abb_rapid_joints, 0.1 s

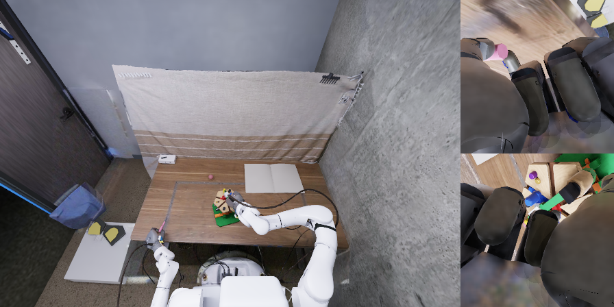R joints 30 -39 -97 -140 -47 -51 72, 462 24 275, 9 -13 -99, -95 -31 -4, 58, tips -18 -133 239, -18 -198 239, 4 -138 136, 28 -137 128, 36 -151 114. L joints 88 25 -11 -119 19 51 16, 417 519 40, 51 -10 -85, 17 99 -2, 11, tips -50 157 217, -49 176 219, -24 140 124, -1 144 121, 16 150 113. Camera -42 73 1317, 67 -2 -74, -2 -100 1
T_ROB_R: MoveAbsJ [29.7,-39.3,-97.5,-140.0,-47.3,-50.5,72.4], vmax, fine, tool0;
T_ROB_R: g_MoveTo 58.3;
T_ROB_R: Set_thumb [-17.5,-132.5,239.1];
T_ROB_R: Set_index [-17.6,-198.0,239.0];
T_ROB_R: Set_middle [3.7,-138.2,136.1];
T_ROB_R: Set_ring [28.2,-136.9,127.7];
T_ROB_R: Set_little [36.4,-150.8,114.1];
T_ROB_L: MoveAbsJ [88.3,25.3,-10.7,-118.9,18.7,51.4,16.1], vmax, fine, tool0;
T_ROB_L: g_MoveTo 11.1;
T_ROB_L: Set_thumb [-49.6,157.4,217.0];
T_ROB_L: Set_index [-48.8,176.0,218.6];
T_ROB_L: Set_middle [-24.2,140.1,124.4];
T_ROB_L: Set_ring [-0.8,144.2,121.4];
T_ROB_L: Set_little [16.0,150.4,113.2];

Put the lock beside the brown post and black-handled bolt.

T_ROB_R: MoveAbsJ [29.1,-56.6,-91.8,-146.9,-32.1,-39.9,56.8], vmax, fine, tool0;
T_ROB_R: g_MoveTo 94.0;
T_ROB_R: Set_thumb [-22.0,-118.2,239.0];
T_ROB_R: Set_index [-25.7,-214.8,239.2];
T_ROB_R: Set_middle [3.6,-138.3,135.9];
T_ROB_R: Set_ring [28.3,-136.8,127.9];
T_ROB_R: Set_little [36.3,-150.9,114.0];
T_ROB_L: MoveAbsJ [88.6,31.1,-12.3,-122.5,15.8,54.1,6.8], vmax, fine, tool0;
T_ROB_L: g_MoveTo 0.0;
